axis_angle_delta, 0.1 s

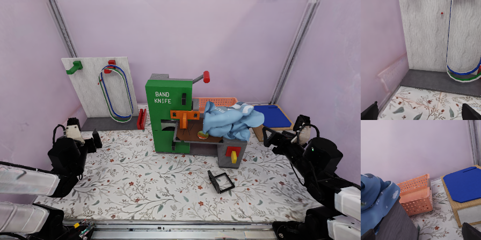R 296 -347 195, 99 15 -5, 12 -93 -34, 93. L 327 406 161, 96 27 -5, 27 -96 -6, 94. Camera -174 6 647, 77 1 -64, 0 -100 -1

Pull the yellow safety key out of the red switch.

right position: 0.5 3.7 5.4; rotation: -0.27 -0.10 -0.96 4.9; gripper: 8.6
